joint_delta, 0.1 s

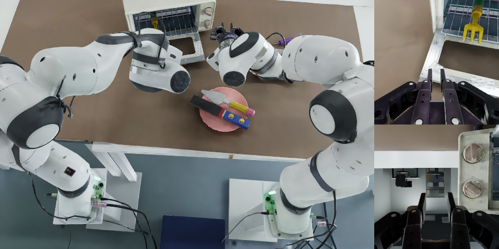R joints 8 5 22 -129 -124 146 -41, 607 -120 155, 93 2 -37, -2 100 1, 32. L joints -28 -5 -20 -141 65 128 -121, 457 176 100, 63 41 -66, 51 -86 -4, 15. Camera -223 -1 1111, 38 1 -92, 7 -100 2

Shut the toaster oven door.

R500500500500500500500501 L482532468479551449365501
